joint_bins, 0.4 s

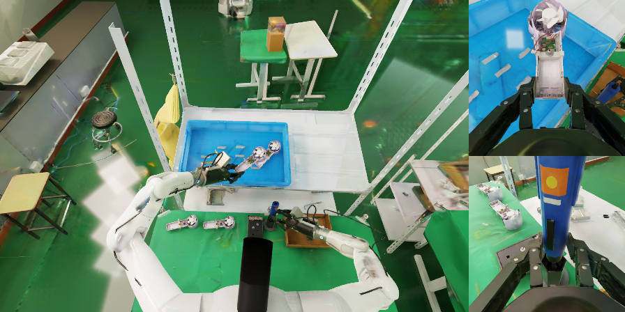R joints 59 -37 -48 51 -25 -56 -23, 496 -169 140, 56 74 -37, 80 -60 0, 34. L joints -118 50 60 -78 83 60 -70, 600 11 393, 52 -69 -51, -80 -60 0, 40. Camera -78 49 1335, 63 -1 -78, -1 -100 1

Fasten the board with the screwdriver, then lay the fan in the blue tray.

128 122 129 115 128 121 121 0 116 159 146 145 170 116 89 0
